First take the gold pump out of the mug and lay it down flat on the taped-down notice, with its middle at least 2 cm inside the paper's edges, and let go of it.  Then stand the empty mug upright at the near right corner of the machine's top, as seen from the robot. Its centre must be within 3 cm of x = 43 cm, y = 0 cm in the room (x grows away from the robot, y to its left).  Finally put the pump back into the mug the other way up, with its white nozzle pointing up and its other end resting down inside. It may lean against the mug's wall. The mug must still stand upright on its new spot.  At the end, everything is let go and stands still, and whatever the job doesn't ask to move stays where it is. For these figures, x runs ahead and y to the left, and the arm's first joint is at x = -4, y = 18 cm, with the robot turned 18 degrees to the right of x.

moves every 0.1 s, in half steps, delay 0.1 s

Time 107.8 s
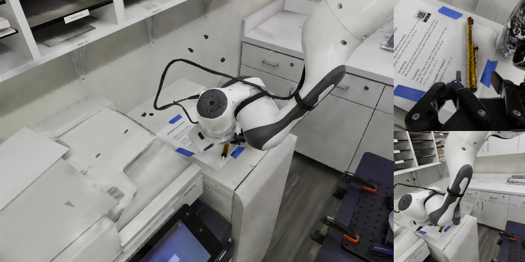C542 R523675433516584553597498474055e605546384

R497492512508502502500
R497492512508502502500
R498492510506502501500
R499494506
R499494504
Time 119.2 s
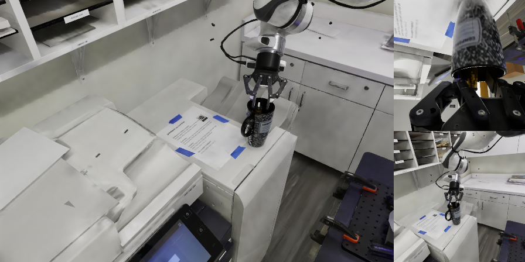C542 R549648442481568429596500474040e621545404

hold
hold
R504480507500500500540
R506458518500500500540
R510432533502500499540
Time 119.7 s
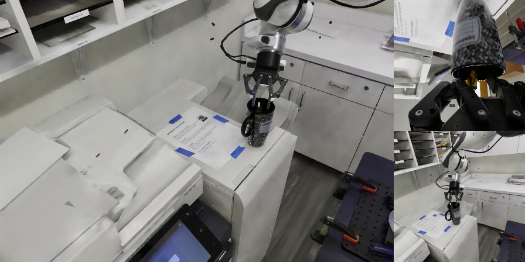C542 R549647442481568429597500474047e622545404

R514412545502500499536
R518400552503502497527
R522394555503502495518
R519424540504502493509
R513458524504502493500
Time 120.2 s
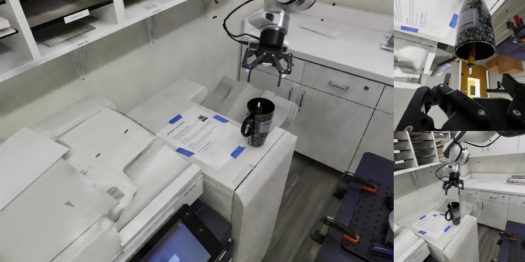C542 R550631450479567429597503474087e623545405

R508486508502500492500
R506502499502500492500
R507506498502500490500
R506506499502500490500
R502504499502500492500
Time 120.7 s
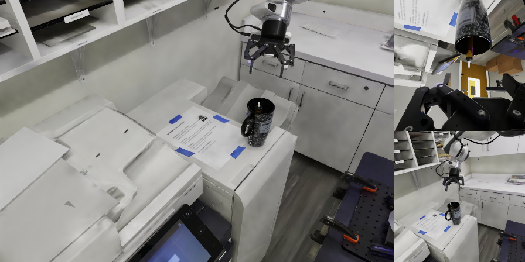C542 R552627452479567429596502474088e624545406

hold
hold
hold
hold
hold
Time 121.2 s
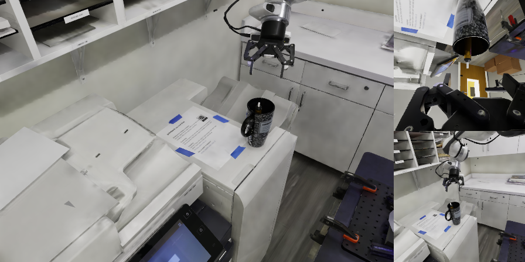C542 R552627452482568429597499474088e624545406

hold
hold
hold
hold
hold
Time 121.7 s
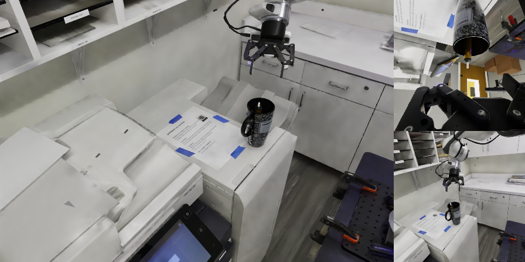C542 R552627452482568429597499474088e624545406

hold
hold
hold
hold
hold
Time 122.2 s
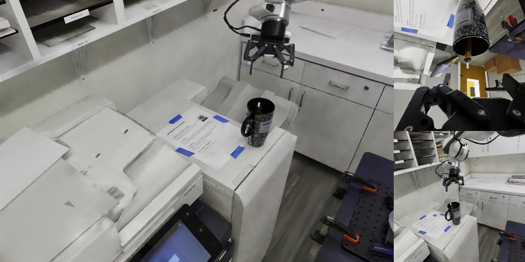C542 R552627452482568429597499474088e624545406

hold
hold
hold
hold
hold
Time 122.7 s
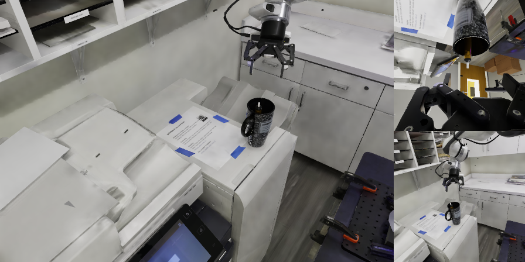C542 R552627452482568429597499474088e624545406

done
